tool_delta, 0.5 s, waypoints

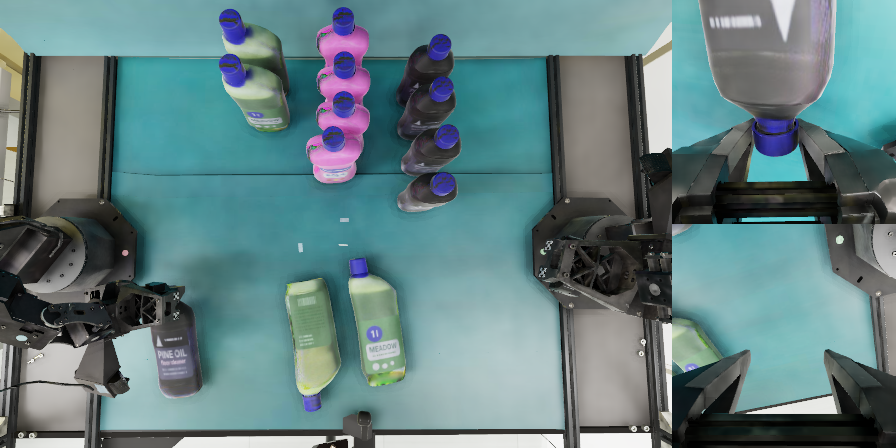R 298 461 -26, 0 100 0, 96 0 -27, 55. L -283 651 -66, 32 94 10, -95 32 4, 28. Camera 701, 1 100 8, 100 -1 0

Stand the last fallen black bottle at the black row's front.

R500500500500500500500 L545443384490430537472
